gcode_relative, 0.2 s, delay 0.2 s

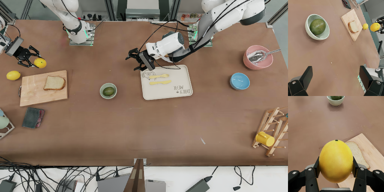R 356 -674 182, 22 66 -72, 94 -33 -2, 62. L 384 -72 213, 11 -82 -56, -43 -54 72, 88. Camera 884 8 1035, -33 1 -95, 0 100 1

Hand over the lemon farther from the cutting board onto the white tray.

T1 G91 G1 X6.0 Y25.5 Z2.1 A2.6 B-0.2 C3.0 S22.0
T2 G91 G1 X-1.1 Y-14.0 Z5.0 A-0.5 B2.3 C1.9 S88.2
